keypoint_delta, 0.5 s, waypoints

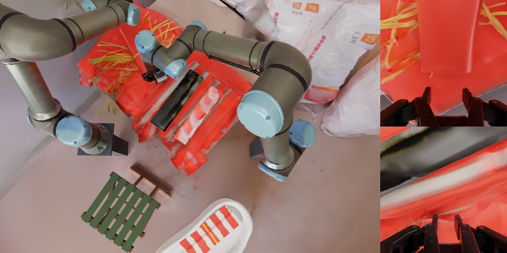R -152 992 455, 0 100 0, -87 0 -49, 30. L -350 1000 808, -8 98 15, -87 0 -49, 55. Camera 1084, 0 98 22, 100 0 0

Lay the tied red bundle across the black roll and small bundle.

R501539501499499499499499499 L501538499504500501496500497
